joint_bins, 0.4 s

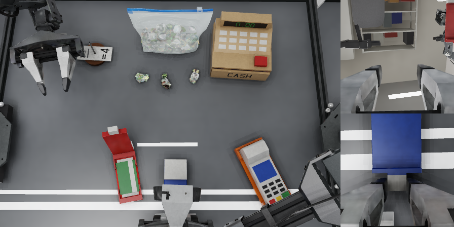R joints 27 43 -14 -17 75 125, -166 -21 23, 35 0 -94, -1 -100 0, 20. L joints 60 27 29 -43 107 -24, 104 244 131, -97 -19 -16, 19 -98 -1, 39. Camera -158 -16 826, 28 1 -96, 0 -100 -1

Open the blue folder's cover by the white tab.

103 92 154 175 105 88 0 128 128 128 128 128 128 159
